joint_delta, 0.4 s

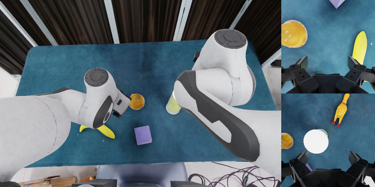R joints 9 -17 0 -148 0 133 -19, 420 -191 230, 2 0 -100, -30 -95 -1, 85. L joints -4 -1 -12 -156 1 157 59, 392 140 99, 3 0 -100, -86 51 -2, 85. Camera 139 -3 871, 40 3 -92, 2 -100 -2

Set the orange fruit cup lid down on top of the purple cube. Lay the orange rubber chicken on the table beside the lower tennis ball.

R465622470598495511535501 L482566487581515470477501
